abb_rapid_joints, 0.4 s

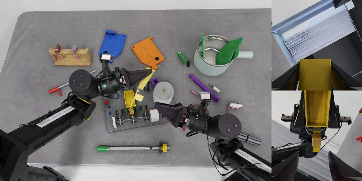R joints 31 62 19 57 -40 70, 221 -41 263, 34 93 16, 47 -2 -88, 41. L joints -29 88 46 57 47 -72, 310 -11 305, 26 -95 15, -46 2 89, 40. Camera -1 2 866, 41 4 -91, 2 -100 -3
T_ROB_R: MoveAbsJ [31.3,62.1,18.5,57.4,-40.1,69.6], vmax, fine, tool0;
T_ROB_R: g_MoveTo 41.0;
T_ROB_L: MoveAbsJ [-29.0,88.3,45.6,56.8,47.4,-72.1], vmax, fine, tool0;
T_ROB_L: g_MoveTo 40.2;

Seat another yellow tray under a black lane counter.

T_ROB_R: MoveAbsJ [34.0,68.7,21.0,62.1,-36.8,69.5], vmax, fine, tool0;
T_ROB_R: g_MoveTo 29.6;
T_ROB_L: MoveAbsJ [-29.0,88.3,45.6,56.8,47.5,-72.0], vmax, fine, tool0;
T_ROB_L: g_MoveTo 0.0;
